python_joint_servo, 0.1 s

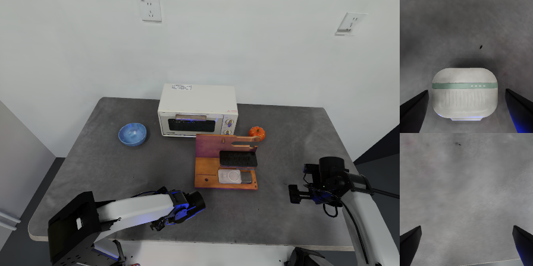R joints -11 61 55 -68 3 -7, 202 -351 138, 23 -10 -97, -8 -99 9, 87. L joints -59 89 49 -54 -26 -102, 181 149 37, 34 29 -90, 66 -75 1, 73. Camera -70 46 812, 64 -1 -77, 2 -100 3
right.servo_j([-0.199, 1.069, 0.964, -1.184, 0.054, -0.121])
right.gripper.move(0.087)
left.servo_j([-1.034, 1.548, 0.847, -0.940, -0.462, -1.776])
left.gripper.move(0.073)

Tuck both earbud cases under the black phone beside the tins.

right.gripper.move(0.088)
left.servo_j([-1.034, 1.544, 0.850, -0.951, -0.466, -1.774])
left.gripper.move(0.074)
